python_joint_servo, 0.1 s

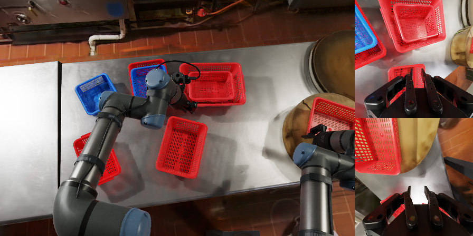R joints -111 -84 -113 -64 104 89, 416 -530 237, 23 18 -96, -93 34 -15, 42. L joints -103 -112 -89 -64 66 0, 575 -76 192, -1 -42 -91, -26 -88 41, 26. Camera 161 25 1255, 34 -5 -94, -2 -100 4
right.servo_j([-1.933, -1.462, -1.976, -1.115, 1.823, 1.554])
right.gripper.move(0.042)
left.servo_j([-1.794, -1.948, -1.553, -1.112, 1.151, 0.003])
left.gripper.move(0.026)

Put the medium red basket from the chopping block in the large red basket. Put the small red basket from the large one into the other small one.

right.servo_j([-2.015, -1.531, -1.882, -1.118, 1.703, 1.475])
left.servo_j([-1.878, -2.023, -1.433, -1.111, 1.277, 0.245])
